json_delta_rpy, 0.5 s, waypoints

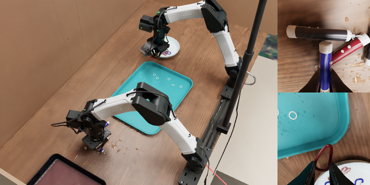R 412 -214 74, 5 -2 -100, 94 -34 5, 20. L 385 367 27, -2 -1 -100, -23 -97 1, 12. Camera -74 849 1120, 32 -57 -76, -87 -49 0

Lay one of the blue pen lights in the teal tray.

{"right": {"position": {"x": -13.3, "y": 131.7, "z": -7.4}, "rotation": {"roll": 0.6, "pitch": 0.9, "yaw": 12.4}, "grip": 0.14}, "left": {"position": {"x": -0.2, "y": -0.1, "z": 0.0}, "grip": 0.06}}
